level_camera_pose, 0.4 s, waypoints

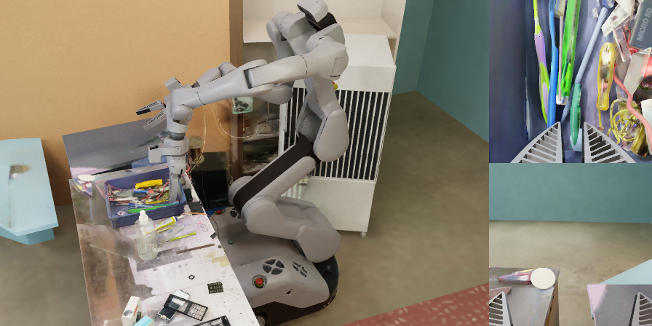R -411 1073 1876, -86 37 -35, -38 -1 93, 119. L -264 1211 1547, -11 98 -18, -26 14 96, 19. Base. Camera 1254, 0 56 83, 100 0 0
R397768719414537465462499593119 L434803637489598482474514596019 B500500500

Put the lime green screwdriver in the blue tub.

R397768719414537465463499593119 L439790624482597486469508595020
